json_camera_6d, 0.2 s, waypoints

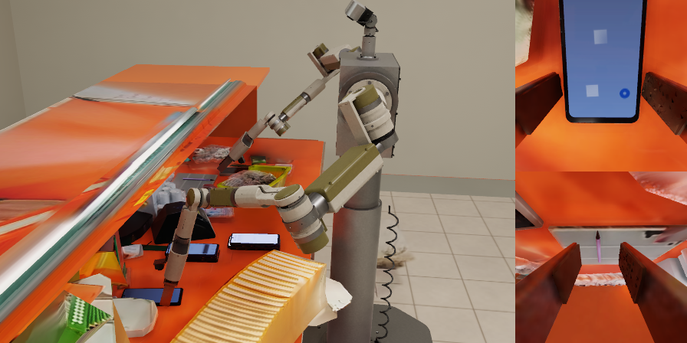R -150 -21 2408, -66 67 34, -12 34 -93, 39. L -252 338 1595, -28 90 32, -3 -34 94, 84. Camera 884, 0 -94 -34
{"right": {"position": [-0.150, -0.021, 2.408], "rotation": [0.742, 0.655, 0.144, -0.123, 0.345, -0.931], "gripper": 0.039}, "left": {"position": [-0.252, 0.338, 1.595], "rotation": [-0.960, -0.255, -0.119, -0.025, -0.343, 0.939], "gripper": 0.084}}

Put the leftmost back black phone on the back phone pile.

{"right": {"position": [-0.150, -0.021, 2.408], "rotation": [0.742, 0.654, 0.145, -0.123, 0.345, -0.931], "gripper": 0.039}, "left": {"position": [-0.252, 0.339, 1.595], "rotation": [-0.960, -0.254, -0.119, -0.026, -0.342, 0.939], "gripper": 0.078}}
